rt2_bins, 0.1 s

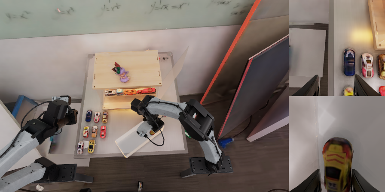R 200 -129 21, -17 -22 -96, 76 60 -27, 36. L 262 294 149, 63 -5 -78, 0 -100 6, 40. Camera -93 -42 956, 47 -3 -88, -5 -100 1

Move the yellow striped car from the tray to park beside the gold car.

0 128 128 128 128 128 128 161 127 138 131 130 129 128 147
